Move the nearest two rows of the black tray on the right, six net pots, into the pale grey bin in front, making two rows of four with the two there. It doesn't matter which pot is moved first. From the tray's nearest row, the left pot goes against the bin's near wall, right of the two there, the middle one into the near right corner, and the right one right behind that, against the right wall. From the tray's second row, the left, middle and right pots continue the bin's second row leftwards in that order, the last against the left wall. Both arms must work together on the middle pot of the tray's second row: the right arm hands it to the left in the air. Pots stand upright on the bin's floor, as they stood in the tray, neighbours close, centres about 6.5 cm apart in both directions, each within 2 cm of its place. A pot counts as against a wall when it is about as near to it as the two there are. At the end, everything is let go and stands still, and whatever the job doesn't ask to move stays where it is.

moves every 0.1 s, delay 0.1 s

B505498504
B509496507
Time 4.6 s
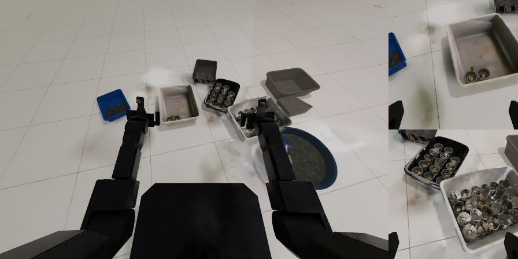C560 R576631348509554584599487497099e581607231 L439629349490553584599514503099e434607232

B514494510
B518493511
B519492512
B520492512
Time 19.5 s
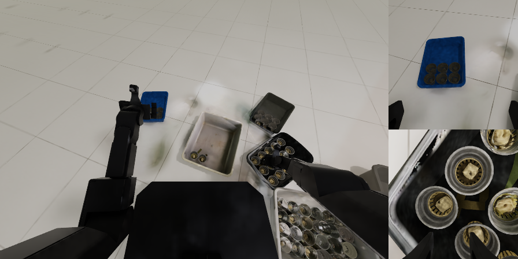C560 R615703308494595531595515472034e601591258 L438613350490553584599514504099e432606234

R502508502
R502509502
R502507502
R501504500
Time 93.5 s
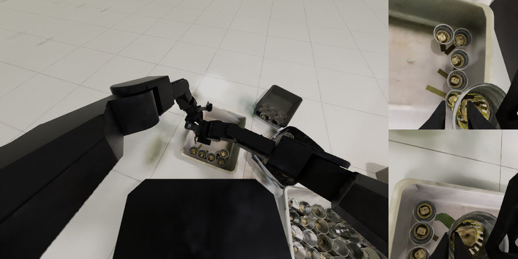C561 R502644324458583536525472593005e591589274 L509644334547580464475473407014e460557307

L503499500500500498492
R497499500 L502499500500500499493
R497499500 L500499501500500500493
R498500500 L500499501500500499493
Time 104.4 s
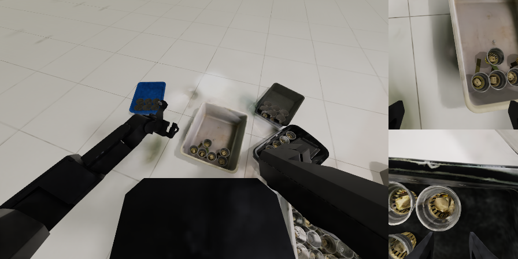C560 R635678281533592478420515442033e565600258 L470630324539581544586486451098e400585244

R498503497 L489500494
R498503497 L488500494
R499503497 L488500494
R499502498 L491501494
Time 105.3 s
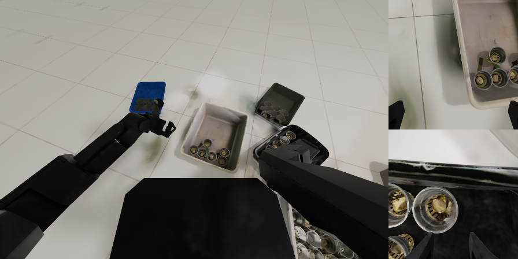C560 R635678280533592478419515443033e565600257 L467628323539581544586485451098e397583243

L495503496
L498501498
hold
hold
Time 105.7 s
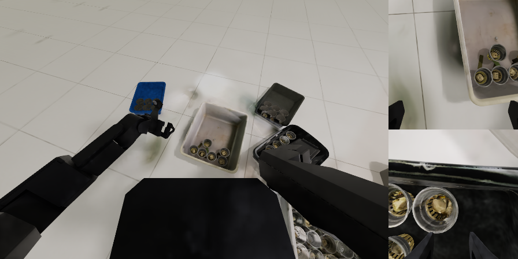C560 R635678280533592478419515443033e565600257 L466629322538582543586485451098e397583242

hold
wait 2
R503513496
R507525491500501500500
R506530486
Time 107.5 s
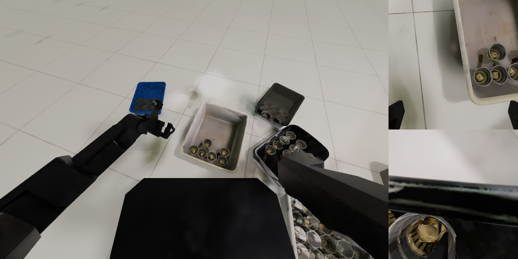C560 R638692277533592478419515443006e577600252 L466629322539582543586485451098e397583242

R502457499
R507446506501494494494
R503449510502487495494
R506452507501483495494
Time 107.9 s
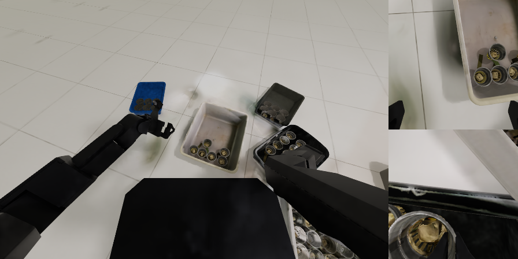C560 R638679276530593480422512438006e569602252 L466629322539582543586485451098e397583242

R505457498499482495494
R502460499499481495494
R499460505501480496494
R497475506501488497494
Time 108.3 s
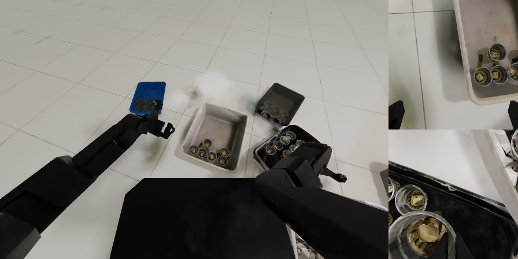C560 R640662275535593489441514421006e567606241 L466629322539582543586485451098e397583242

R499490504500496496494
R497498505
R495499506
R495499507
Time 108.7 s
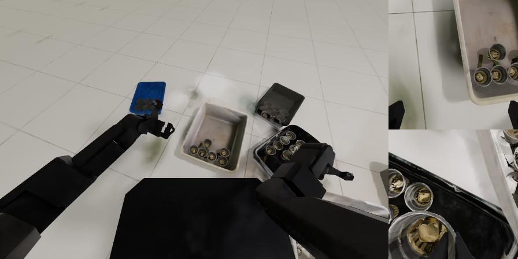C560 R640658275539592491447515417006e568607236 L466629322539582543586485451098e397583242

R495499507
R495501504
R496501504
R498500503
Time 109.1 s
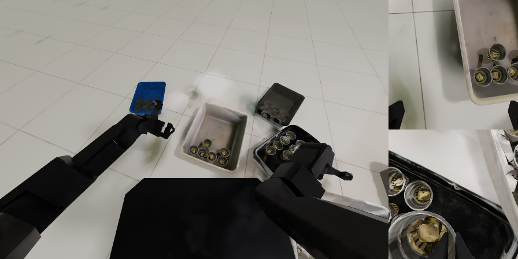C560 R640658275539592492447515417006e567607236 L466629322539582543586485451098e397583242

R499500503
R500500503
R499500503
hold
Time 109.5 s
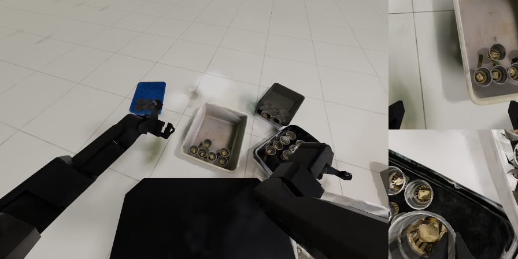C560 R639658276539592492447515417006e567607236 L466629322539582543586485451098e397583242

hold
hold
R496488502500492500494
R493474504500484500494
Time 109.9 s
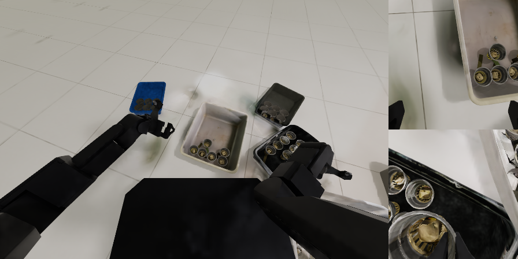C560 R638657277538592493448515416006e567608235 L466629322539582543586485451098e397583242

R493469500499480497494
R493473495498481496494
R492474502499481495494
R491475506499481495494
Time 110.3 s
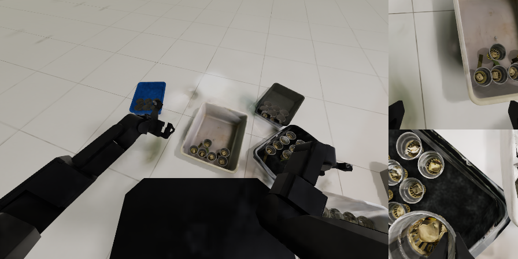C560 R630648280536593504472515405006e569609225 L466629322539582543586485451098e397583242

R486482506499481496494
R484487506499481497494e501501480
R481491505499481497494e500501481
R477495507500482498494
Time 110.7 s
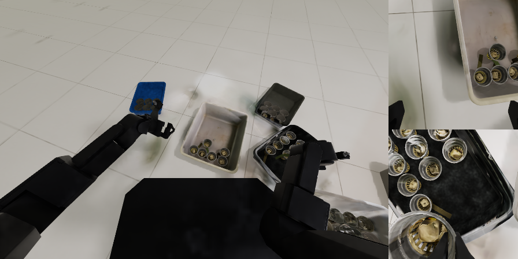C560 R623640286537592515500516401006e570609218 L466629322539582543586485451098e397583242

R471500506499480500494
R470502506498481501494
R472500506499481500494
R472500506499480499494
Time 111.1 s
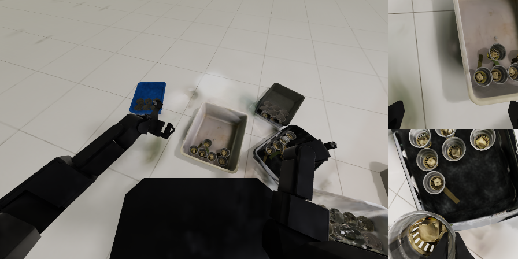C560 R612638291532591525527516405006e571609213 L466629322539582543586485451098e397583242

R473500504498481499494
R474501505498481500494
R475499507499481499494
R478499505499481498494
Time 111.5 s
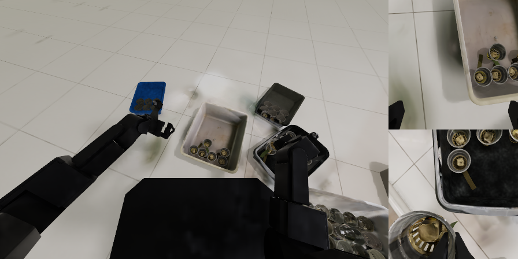C560 R600638296524592532549517415006e571608210 L466629322539582543586485451098e397583242

R480499505499481498494
R482499504498481498494
R480499505498481498494e524495497
R480500506499481498494e525495499
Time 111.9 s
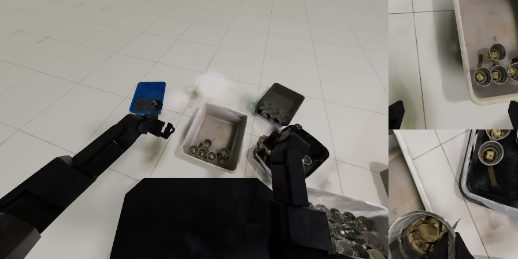C560 R587636302513591538573517433006e575608210 L466629322539582543586485451098e397583242

R480501506499480497494
R481502505499481497494
R478502507499480499494
R480502508499481498494
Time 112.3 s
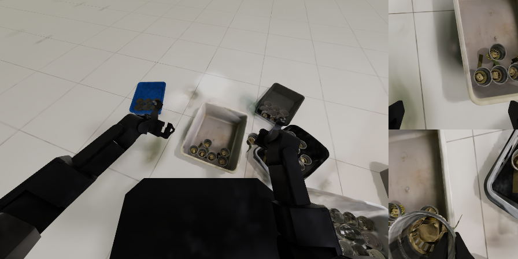C560 R577635306504591541587517453006e580607211 L466629322539582543586485451098e397583242

R481503510499481497494
R479503513499481498494
R480507512498482498494e522493521
R480509511498481498494e523493523
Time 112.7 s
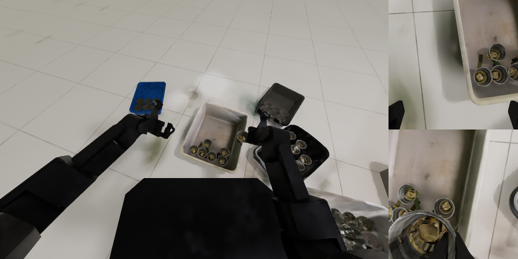C560 R563635311490591541597518483006e584605217 L466629322539582543586485451098e397583242

R482510511498480496494
R481511511498482497494
R479512512499482498494
R480513512499482497494
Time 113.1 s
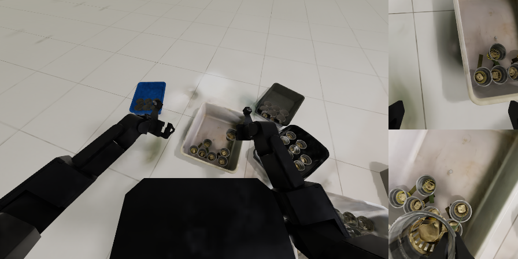C560 R552636315481591537598517508006e588604225 L466629322539582543586485451098e397583242

R482515512498482496494
R480514512497482497494e510490533
R480515513497483497494e508489535
R482515514499483496494
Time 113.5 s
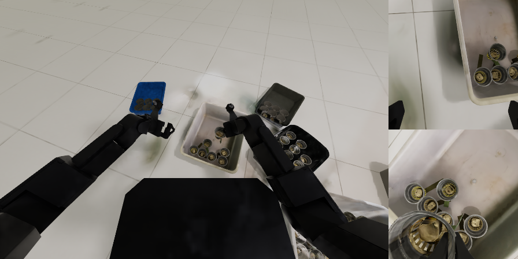C560 R536638322470591530591517538006e589601238 L466629322539582543586485451098e397583242

R494514507498490497494
R490515506497493498494
R480515508497490499494
R480512509498491499494
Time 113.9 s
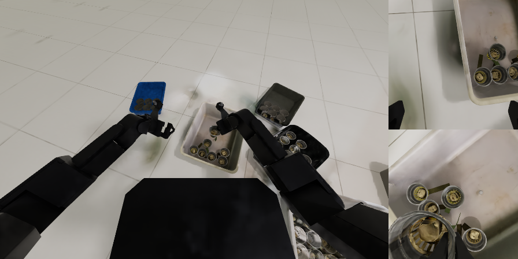C560 R530641326468591525583514554006e588599248 L466629322539582543586485451098e397583242

R476513511499497500494
R475521509
R473523508497500499494
R476527507497500499494
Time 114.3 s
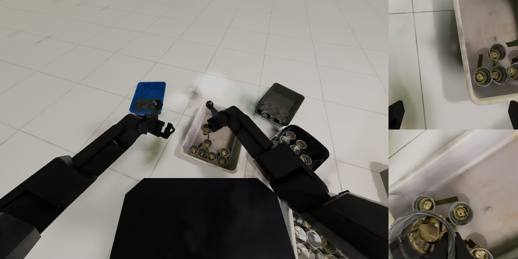C560 R519644331466591524580515559006e581598256 L466629322539582543586485451098e397583242

R482533508
R487538504497500497494
R493541500496500497494
R497542498497500498494
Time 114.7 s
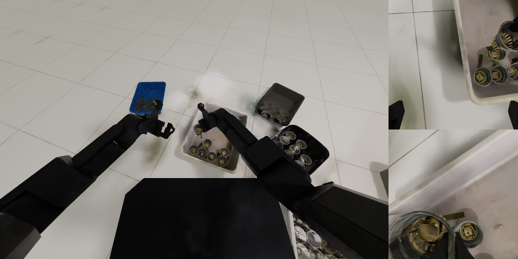C560 R511652335466591524580515558006e573597261 L466629322539582543586485451098e397583242

R502542498497501498494
R504531495496501498494
R504526495497500498494
R503523498
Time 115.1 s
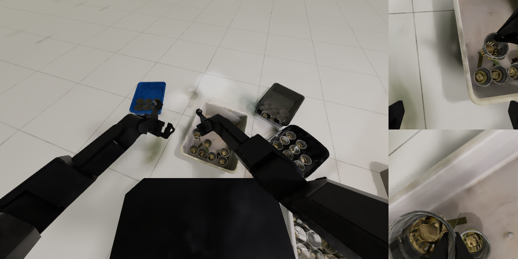C560 R509665336466591523580516558006e568596265 L466629322539582543586485451098e397583242

R504523497498500498494
R505521496497500498494
R504518495498500498494
R504515496
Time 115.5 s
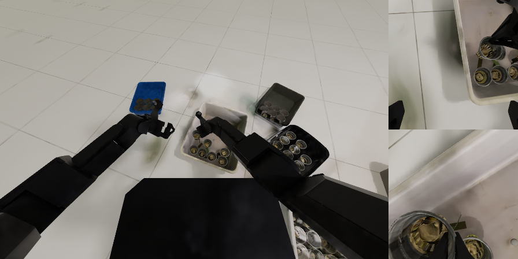C560 R508671336466591523580516558006e566595267 L466629322539582543586485451098e397583242

R503514496
R503513497
R503513497
R503512497
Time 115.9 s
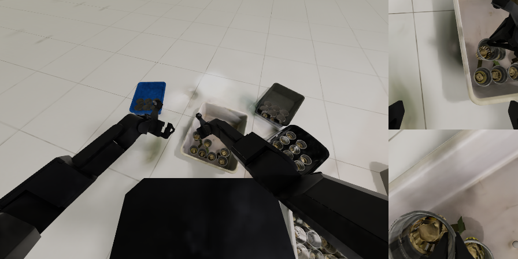C560 R509674336466591523580515558006e565594268 L466629322539582543586485451098e397583242

R503510496
R503507497
R503505497
R503504497
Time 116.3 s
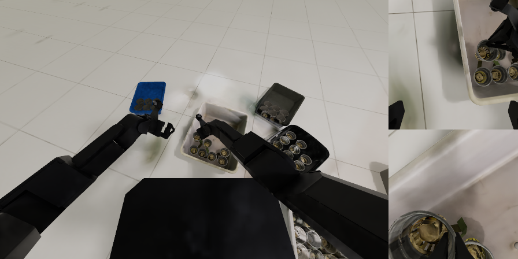C560 R509675336466591523580515558006e564593269 L466629322539582543586485451098e397583242

R502504497
R502505497
R502504498
R502504498
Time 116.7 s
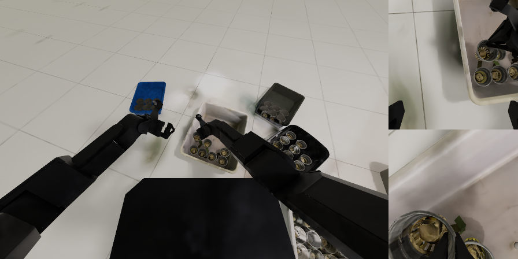C560 R509676336466591523580515558006e564593269 L466629322539582543586485451098e397583242

R501503498
hold
hold
hold
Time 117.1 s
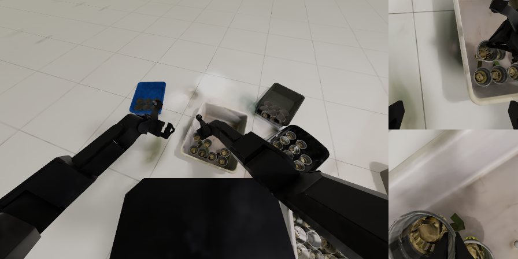C560 R509676336467592522580515558006e563593270 L466629322539582543586485451098e397583242

hold
R501516501
R501530502
R504534499497501498494
R506524496496501497494
